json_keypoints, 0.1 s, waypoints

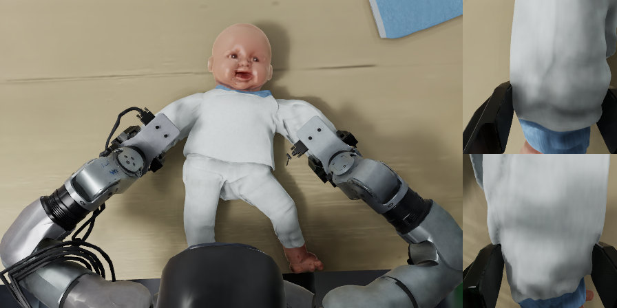R 264 -173 33, 41 7 -91, 63 -74 23, 60. L 270 165 38, 41 -11 -91, -70 -67 -23, 57. Camera 149 2 861, 12 1 -99, 0 -100 -1
{"right": {"points": [214.9, -181.2, 142.7, 238.5, -143.8, 24.3, 288.7, -202.7, 42.4]}, "left": {"points": [221.7, 178.2, 146.9, 243.4, 138.8, 29.2, 297.5, 190.7, 47.0]}}

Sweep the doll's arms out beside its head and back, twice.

{"right": {"points": [260.4, -210.6, 154.1, 285.6, -189.9, 36.9, 319.6, -206.2, 47.9]}, "left": {"points": [265.5, 198.8, 153.6, 284.2, 179.9, 35.1, 317.7, 190.5, 44.3]}}
